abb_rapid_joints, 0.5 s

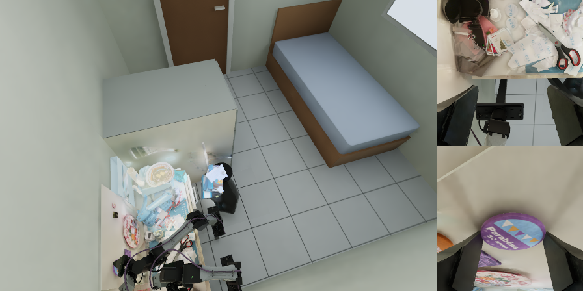R joints 25 111 103 -6 25 -55, 559 -20 321, 97 -1 -23, 19 -49 85, 75. L joints -15 86 112 -87 -8 -12, 275 110 317, 48 1 -87, -2 -100 -2, 87. Camera 76 157 1583, -15 -50 -85, -96 28 0
T_ROB_R: MoveAbsJ [24.9,111.3,102.6,-5.9,24.6,-54.8], vmax, fine, tool0;
T_ROB_R: g_MoveTo 74.6;
T_ROB_L: MoveAbsJ [-14.9,86.2,111.6,-87.4,-7.5,-12.0], vmax, fine, tool0;
T_ROB_L: g_MoveTo 87.0;

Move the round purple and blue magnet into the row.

T_ROB_R: MoveAbsJ [24.6,111.3,102.9,-5.0,24.6,-55.2], vmax, fine, tool0;
T_ROB_R: g_MoveTo 39.1;
